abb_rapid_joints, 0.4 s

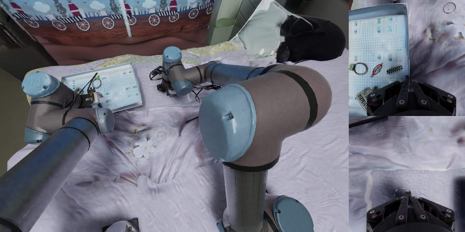R joints 98 -51 93 -137 -86 9, 650 -29 28, 8 8 -99, 0 100 8, 3. L joints 81 -81 120 -138 -89 -101, 528 343 144, 16 1 -99, -98 -6 -16, 3. Camera 162 36 785, 40 -9 -91, -21 -98 0
T_ROB_R: MoveAbsJ [98.5,-51.3,93.2,-136.6,-85.6,9.3], vmax, fine, tool0;
T_ROB_R: g_MoveTo 3.5;
T_ROB_L: MoveAbsJ [81.2,-81.0,120.0,-138.2,-88.5,-101.4], vmax, fine, tool0;
T_ROB_L: g_MoveTo 3.3;

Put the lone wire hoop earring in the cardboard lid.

T_ROB_R: MoveAbsJ [98.3,-53.2,93.1,-134.6,-85.6,9.1], vmax, fine, tool0;
T_ROB_R: g_MoveTo 0.2;
T_ROB_L: g_MoveTo 0.0;
